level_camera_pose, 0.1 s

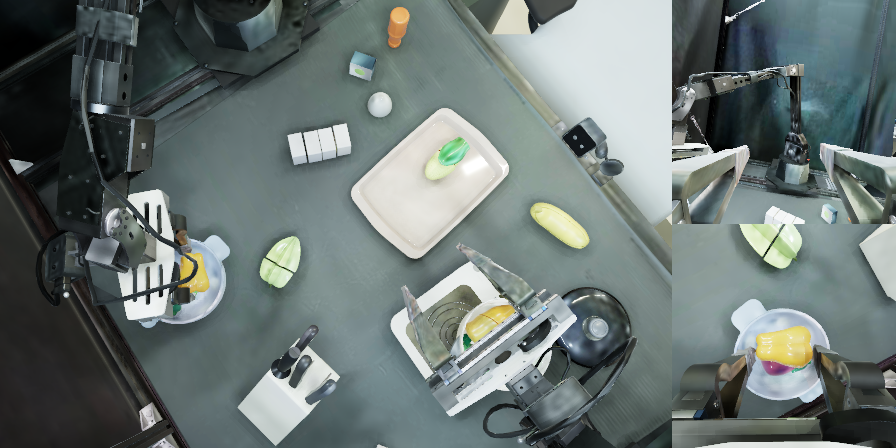R -197 672 76, 9 99 -12, 12 -13 -98, 57. L 99 487 54, -61 -25 75, 79 -15 59, 60. Camera 758, 0 98 21, 100 0 0
R451668269509599488512487402057 L525622263439475575579485559060

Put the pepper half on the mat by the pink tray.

R451666269509599486513485402015
